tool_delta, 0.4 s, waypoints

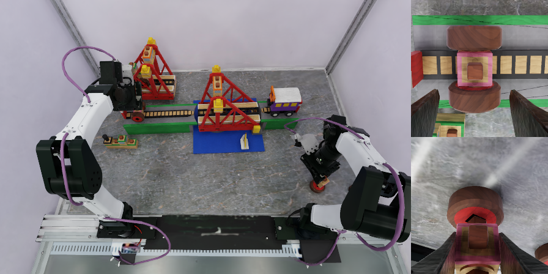R 382 796 271, -1 100 -2, 86 2 51, 31. L -301 700 537, 0 79 62, 100 -1 1, 55. Camera 850, -3 87 49, 100 3 0

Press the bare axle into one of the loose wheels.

R498499502501498500486 L500500500500500500501
